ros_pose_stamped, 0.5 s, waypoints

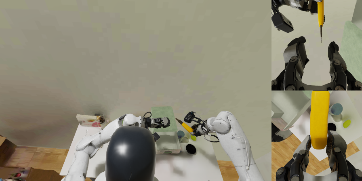R 382 -384 357, 23 32 -92, 79 -62 -2, 32. L 410 -215 390, 9 -99 -13, 10 14 -99, 42. Camera -76 -33 1198, 69 4 -72, 6 -100 1
right_pose: {position: {x: 0.3816, y: -0.3838, z: 0.3566}, orientation: {x: -0.881, y: -0.427, z: -0.179, w: 0.095}}
right_gripper: {position: 0.0322}
left_pose: {position: {x: 0.4101, y: -0.2147, z: 0.3898}, orientation: {x: 0.007, y: 0.751, z: -0.657, w: 0.065}}
left_gripper: {position: 0.0421}

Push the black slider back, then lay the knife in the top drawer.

right_pose: {position: {x: 0.3770, y: -0.3777, z: 0.3739}, orientation: {x: -0.868, y: -0.451, z: -0.184, w: 0.097}}
right_gripper: {position: 0.0000}
left_pose: {position: {x: 0.4129, y: -0.2477, z: 0.3904}, orientation: {x: 0.006, y: 0.751, z: -0.657, w: 0.066}}
